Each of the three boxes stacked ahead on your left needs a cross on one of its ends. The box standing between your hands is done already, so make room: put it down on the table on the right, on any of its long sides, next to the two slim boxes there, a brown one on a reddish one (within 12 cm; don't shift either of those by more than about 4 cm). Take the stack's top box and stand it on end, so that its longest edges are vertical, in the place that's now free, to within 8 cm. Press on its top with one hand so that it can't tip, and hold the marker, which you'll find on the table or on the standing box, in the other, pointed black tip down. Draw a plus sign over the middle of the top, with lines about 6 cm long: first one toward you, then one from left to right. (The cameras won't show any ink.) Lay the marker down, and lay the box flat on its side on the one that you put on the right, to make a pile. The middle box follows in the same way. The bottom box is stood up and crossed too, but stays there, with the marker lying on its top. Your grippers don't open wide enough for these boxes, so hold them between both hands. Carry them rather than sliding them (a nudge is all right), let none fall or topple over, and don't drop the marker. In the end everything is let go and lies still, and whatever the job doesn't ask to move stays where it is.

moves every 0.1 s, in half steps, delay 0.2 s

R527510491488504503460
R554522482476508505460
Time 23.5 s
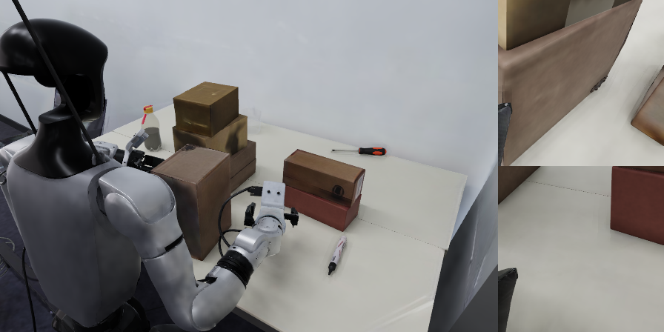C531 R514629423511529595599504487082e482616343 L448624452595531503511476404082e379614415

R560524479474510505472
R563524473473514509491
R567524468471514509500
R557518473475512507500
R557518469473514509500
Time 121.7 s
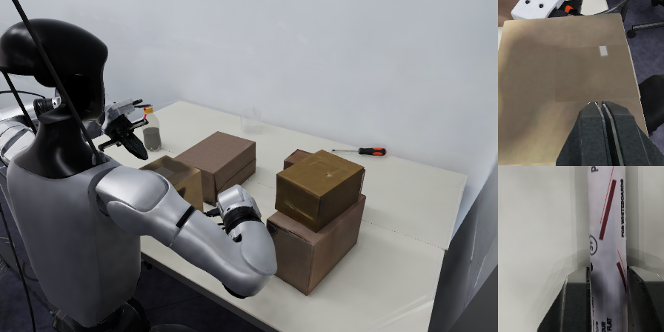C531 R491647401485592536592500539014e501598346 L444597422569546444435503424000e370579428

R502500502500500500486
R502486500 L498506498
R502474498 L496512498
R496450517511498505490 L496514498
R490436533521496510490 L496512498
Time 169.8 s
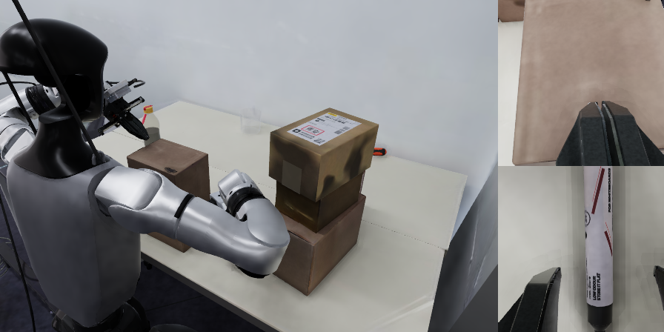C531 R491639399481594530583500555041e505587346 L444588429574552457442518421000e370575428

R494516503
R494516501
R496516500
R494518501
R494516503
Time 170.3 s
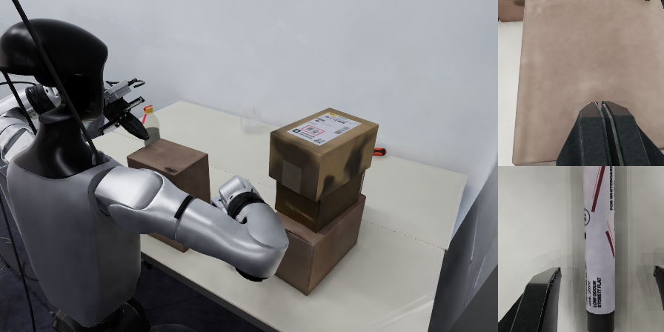C531 R491642399481594530583499555041e504589346 L444588429574552457442518421000e370575428

R494514503
R496512500
R494512501
R494512501
R494510501
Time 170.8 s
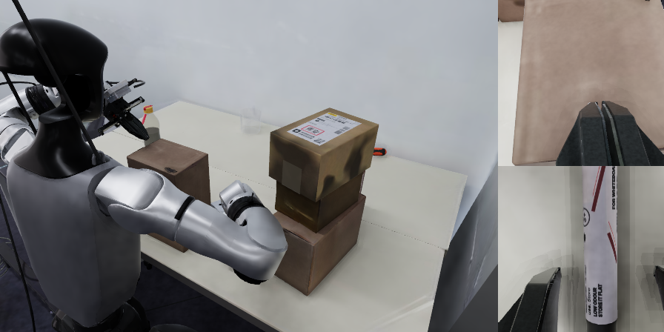C531 R491645399481594530583499555041e504590346 L444588429574552457442518421000e370575428

R494510501
R494510501
R494512501
R494512501
R492510503
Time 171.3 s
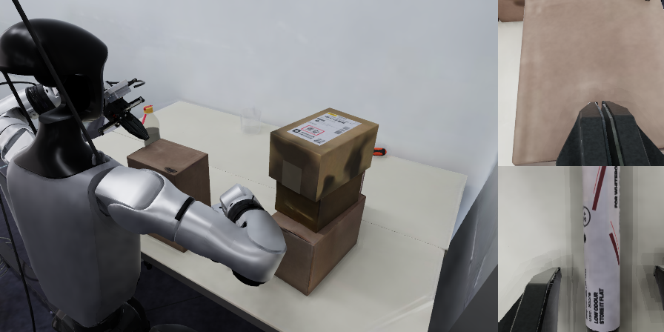C531 R491647399481594530583499555041e504591346 L444588429574552457442518421000e370575428

R492512501
R500500500500500500500
R500500500
R498498498
hold
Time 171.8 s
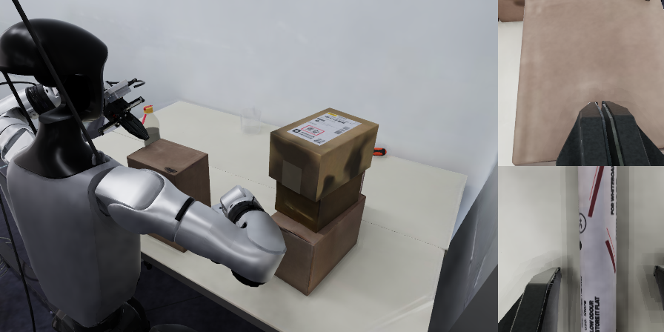C531 R492647400481593531583498556041e504591346 L444588429574552457442518421000e370575428

hold
hold
hold
R496498500
R496498500
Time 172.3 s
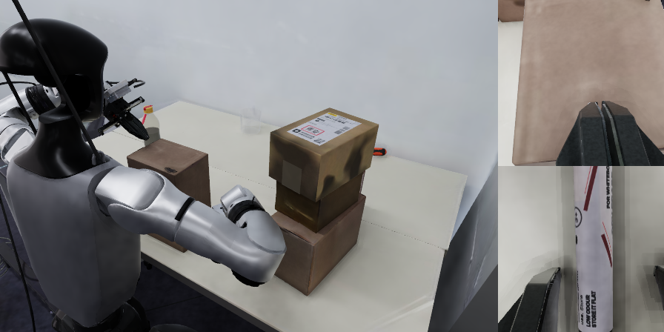C531 R492647399482594530583499555041e504591346 L444588429574552457442518421000e370575428

R498498500502500500460
R500498500502500500460
R500500500500500500474
R500500500500500500486
R500500500500500500486
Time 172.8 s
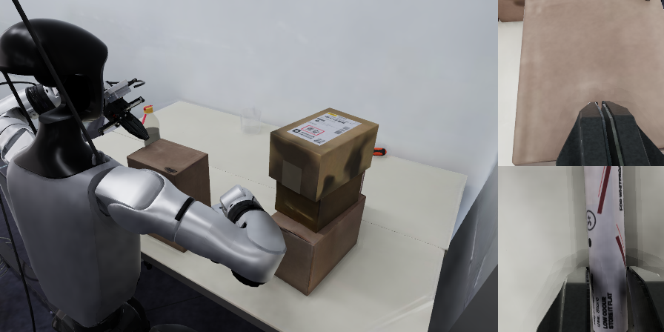C531 R492647399482593531583498555015e504591346 L444588429574552457442518421000e370575428

R500502498498500500486
R500486498 L500506500
R500472498 L498512502
R503452522514506496490 L498516502
R507440543527514493490 L500514502
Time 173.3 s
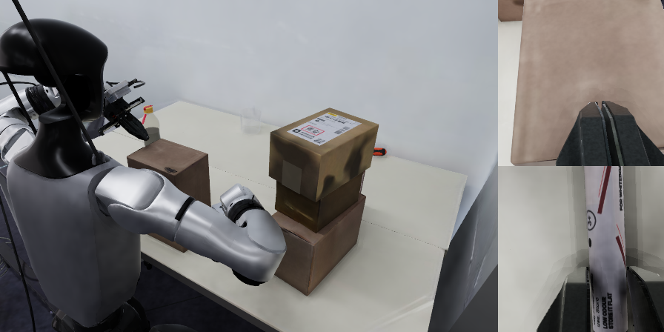C531 R492645399482594530583499555015e504591346 L443590430574552457442517421000e370575428

R507452541527514493490 L500508502
R505450546526510495490 L500508502
R506444552528508495490 L500510500
R507436562530508495490 L500510500
R505456542520506496490 L502506500
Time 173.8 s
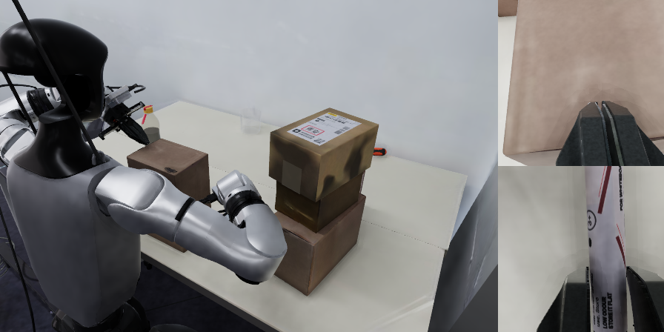C531 R493634408488587547587486547015e504591347 L443592430574552457442518421000e370576427

R503454540520504498490 L502506498
R499446542522502499490 L502510498
R498430555528502499490 L500512498
R499448540522502499490 L500510498
R496448537520500500490e506486515 L502508496
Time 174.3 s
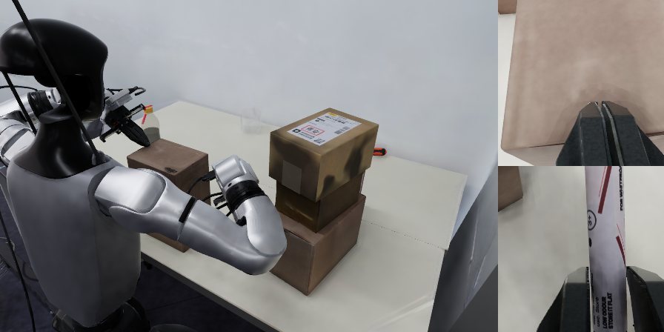C531 R493622418491578562588477542015e505592351 L443594431574552458442518420000e369577427

R492440539522498501490e508480517 L502510496
R487426548527496503490 L500514496
R490450533519498504490 L500514498
R488444532521494506490 L498514498
R484438532521492508490 L498514498
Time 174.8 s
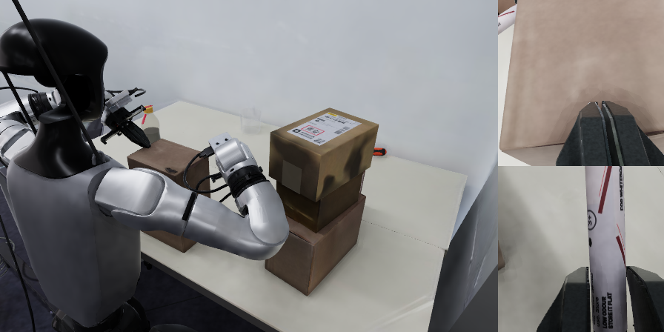C531 R491610427489567573587471539015e506589356 L444594430575550458442520421000e369577427

R476422539527488509490 L496514498
R483442530519492508490 L496514498499498506500
R479442525519490510490 L496514498499498506500
R473434525522486514490 L496514498499498506500
R467426526524484515490 L496514498499498506500
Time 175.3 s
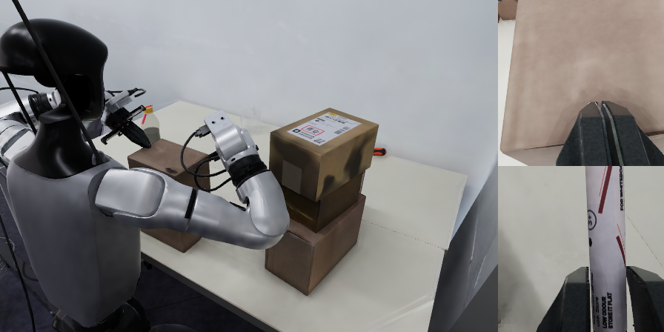C531 R487599432482556581586470541015e506588360 L444594430576550458442521421000e369577427

R460426523526480517490 L496514498497498506500
R454426517527478521490 L496514498497500506500
R463440512520482518490 L496514498497500506500
R459444509520480520490 L496514498497500506500
R452444506521476524490 L496514498497498506500
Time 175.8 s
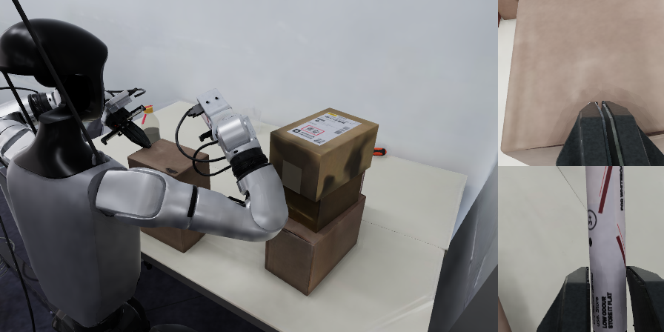C531 R479585437464539585583473548015e505588364 L444594430576550458442522421000e369577427

R442446501524470531490 L496514498497498506500
R443452495522470534490 L496512498497498506500
R443464491520472536490 L496512498497498506500
R446472488518474534490 L496512498497498506500
R463482490513482523490 L496512498497500506500
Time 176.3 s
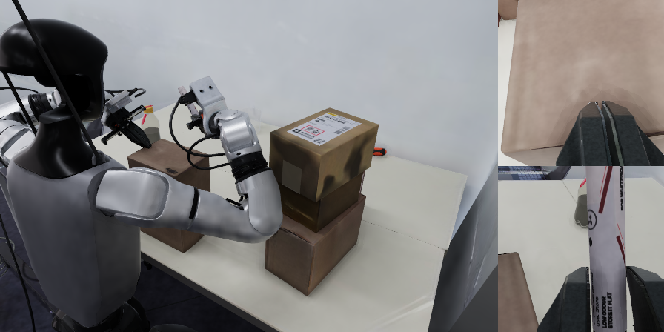C531 R467576437442517580578483561015e503593367 L444594430576550458442522422000e369577427

R467488490510482521490 L496512498497500506500
R469494490508484521490 L496512498497500506500
R469496490509484523490 L496514498497498506500
R475498493508488515490 L496514498496498504500
R479500494508488513490 L496514498496498504500
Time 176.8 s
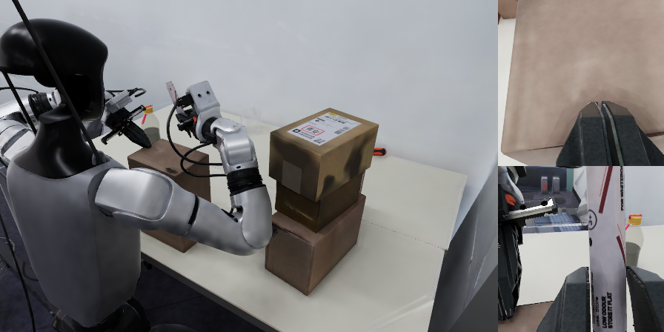C531 R460575434430499572572494569015e499601367 L444594430575550458442522422000e369577427

R483504496506488513490 L496512498497498506500
R483506496504488516490 L496512498497498506500
R483508496504490516490 L496512498497498506500
R483508494504490516490 L496512498497500506500
R487504495503492510490 L496512498497500506500
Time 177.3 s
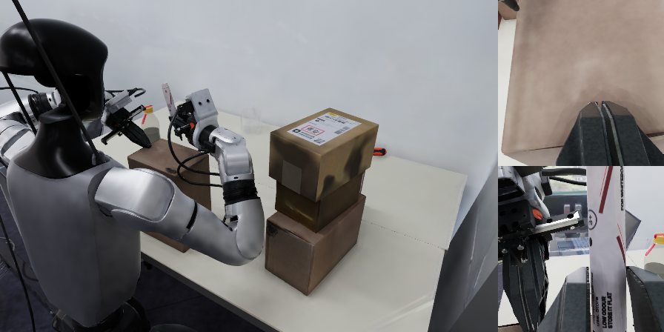C531 R457577434426490567567499574015e496605366 L444594430576550458442522421000e369577427

R492500499502496504490 L496514498497500506500
R494498499 L496514498497498506500
R494498499 L496514498497498506500
R494498499 L496514498497498506500
R494498499 L496514498497498506500
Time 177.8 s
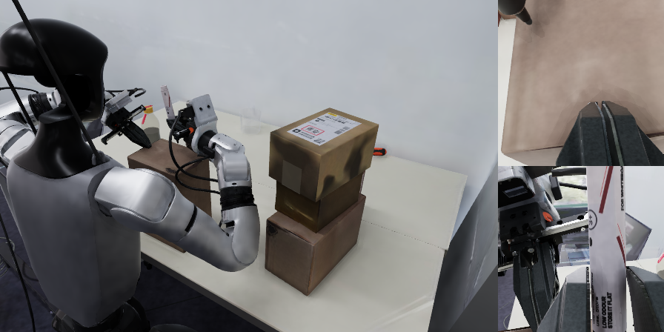C531 R456577433425486565566501575015e494607366 L444594430576550458442522421000e369577427

R494498499 L494514499497498506500
R496498500 L494514499497498506500
L496512498495498507500
L496512498495500507500
L496512498495500507500
L496514498496500504500
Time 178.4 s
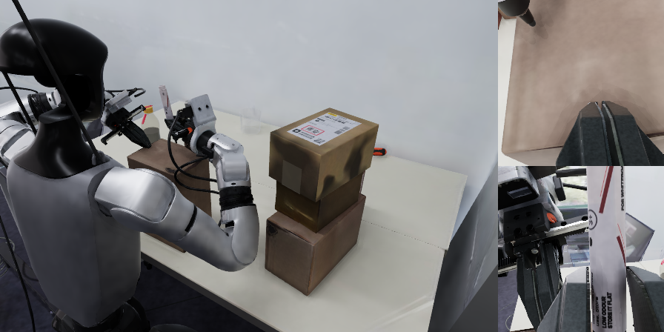C531 R456577433425486564565501576015e494607366 L444594430576551458442522421000e369577427

L496514498497498506500
L496512498497498506500
L496514498497498506500
L496512498497498506500
R500506500 L496512498497500506500
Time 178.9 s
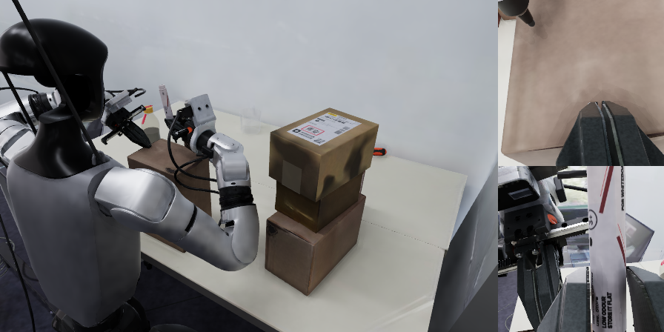C531 R456577433425486564565501576015e494608366 L444594430576550458442522421000e369577427

R502512500 L496512498497498506500
R502516500 L496512498497500506500
R502514498 L496514498497500506500
R500512498 L496514498497498506500
R500512498 L496514498496498504500
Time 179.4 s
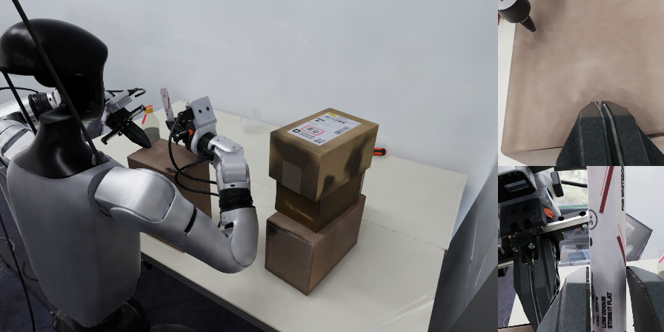C531 R456579433425486565565501576014e494608365 L444594430575550458442521421000e369577427

R500512500 L496514498497498506500
R500514498 L496512498497498506500
R498514498 L494512499497498506500
R498514498 L496512498497500506500
R498514498 L496512498497500506500
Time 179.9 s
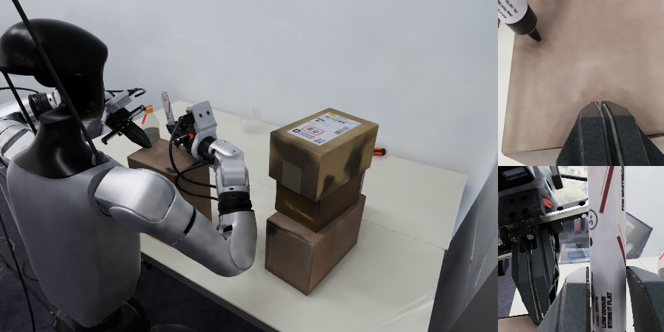C531 R456581433425485565566501576014e493609364 L444594430576550458442522421000e369577427

R500514498 L496512498497498506500
R500518500 L496514498496498504500
R500500500500500500490 L496514498497498506500
L496512498497500506500
L496512498497500506500
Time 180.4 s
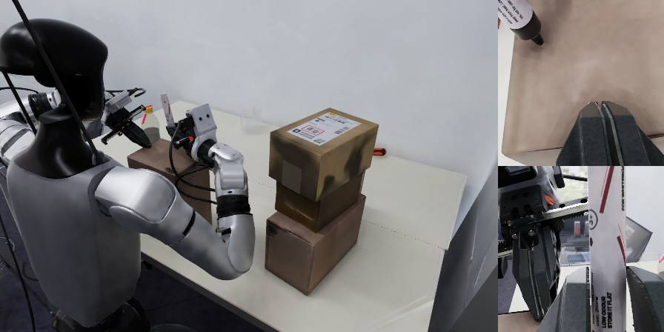C531 R456581433425483564565499576014e492610363 L444594430576550458442522422000e369577427

L496512498497500506500
L496514498497498506500
L496514498497498506500
R495504491 L496512498497498506500
R490506481494498501490 L494512499497498506500
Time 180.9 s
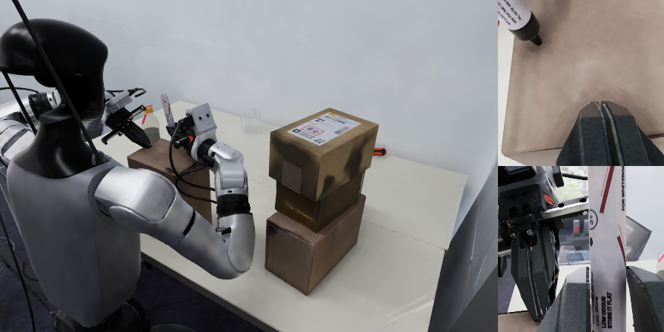C531 R456582433425484565566499576014e492610363 L444594430576550458442522422000e369577427

R480506468494498501490 L494512499497498506500
R473506459 L496512498496500504500
R468504453 L496512498497500506500
R468504451 L496512498497500506500
R471504455 L496514498497498506500
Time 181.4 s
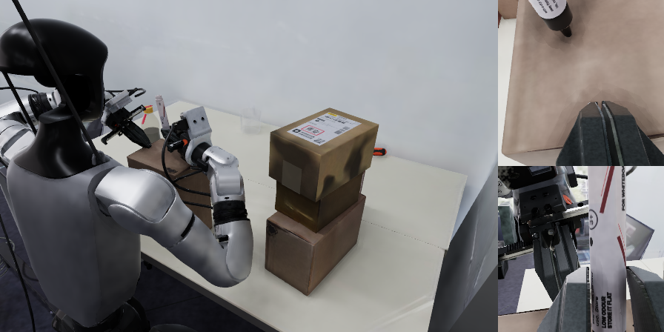C531 R452581427426484566566501575014e491611359 L444594430576550458442522421000e369577427

R473504459 L496514498497498506500
R479504472 L496512498
R486504482 L496512498497498506500
R493504491 L496512498497498506500
R497502494 L496512498497500506500
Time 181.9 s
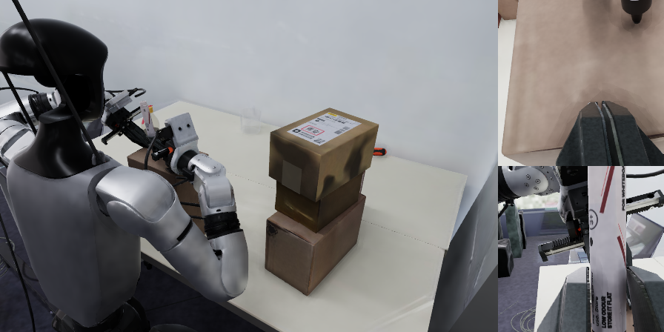C531 R448582420425485565565501576014e491612354 L444594430576550458442522422000e369577427

R500492498e516486500 L494512499497500506500
R500482500e523480507 L496512498496498504500
R495478511 L496512498
R490480521 L496512498497498506500
R489494542 L496512498497498506500
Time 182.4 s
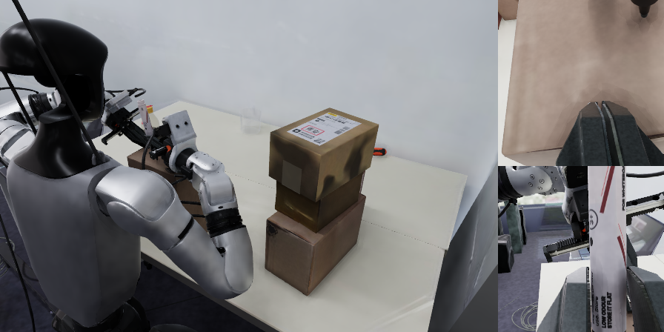C531 R447579420425486565565500576014e492611356 L444594430576550458442522421000e369577427

R488502556 L496512498497498506500
R492512553 L496512498497500506500
R497520545 L496512498497500506500
R499526524 L496512498497500506500
R499526512 L496512498497500506500
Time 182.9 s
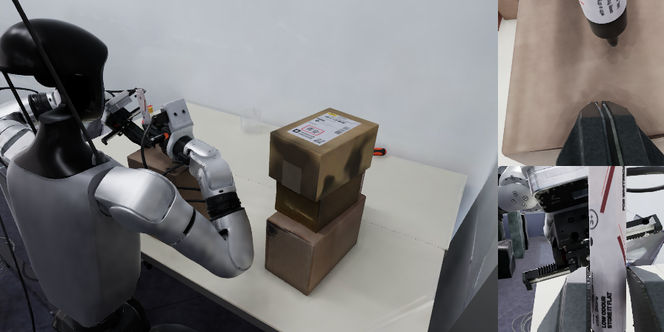C531 R445579430425486565565502576014e492610364 L444594430576550458442522421000e369577427

R500518504 L496512498497500506500
R500512502 L496512498496500504500
R498506502 L496512498496498504500
R500506502 L496512498496498504500
R508506497 L496512498497498506500
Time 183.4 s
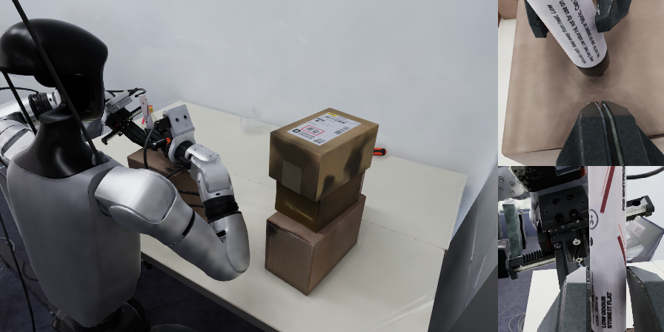C531 R445582430425485564565501576014e491611363 L444594430576550458442522422000e369577427

R515504492 L494512499497500506500
R530504482 L494512499497500506500
R540504477 L496512498497498506500
R530504482 L496512498497498506500
R526504483 L496512498497498506500
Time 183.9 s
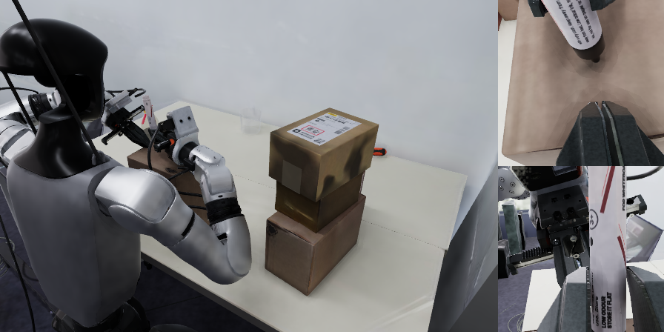C531 R449582428425485565565501576014e492611361 L444594430576550458442522421000e369577427

R526504483 L494512499497498506500
R528504483 L494512499497498506500
R521504488 L494512499497500506500
R519504492 L496512498497500506500
R519504492 L496512498497500506500
